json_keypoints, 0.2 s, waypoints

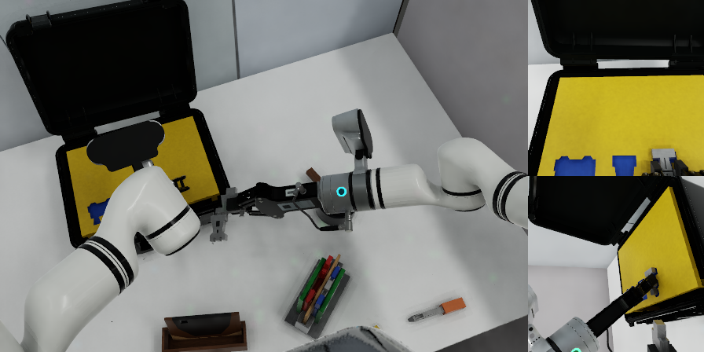R 397 -55 181, 36 87 -35, -8 -35 -93, 8. L 502 48 119, 55 2 -83, 2 -100 -1, 19. Camera 90 12 841, 45 -17 -88, -35 -94 0
{"right": {"points": [354.5, -159.1, 223.5, 398.3, -50.3, 194.4, 396.0, -60.1, 167.9]}, "left": {"points": [435.8, 45.8, 218.7, 502.4, 28.3, 118.5, 501.5, 67.3, 118.7]}}

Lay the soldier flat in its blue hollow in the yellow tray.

{"right": {"points": [354.5, -159.1, 223.5, 398.1, -51.9, 190.5, 396.5, -58.8, 171.8]}, "left": {"points": [432.9, 43.9, 218.3, 498.6, 32.9, 117.7, 498.1, 58.5, 117.8]}}
